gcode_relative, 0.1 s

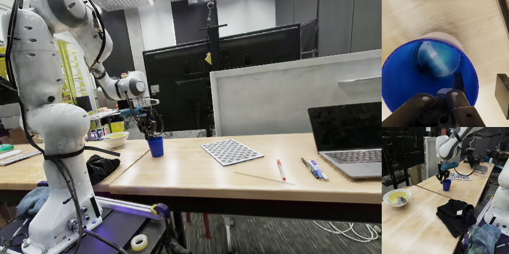R 462 0 95, -4 -7 -100, 28 96 -8, 32. Camera -380 -594 367, 90 37 -23, 35 -93 -12

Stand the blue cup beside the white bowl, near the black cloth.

G91 G1 X-0.3 Y0.1 Z-0.7 A0.1 B0.1 C0.1 S32.0
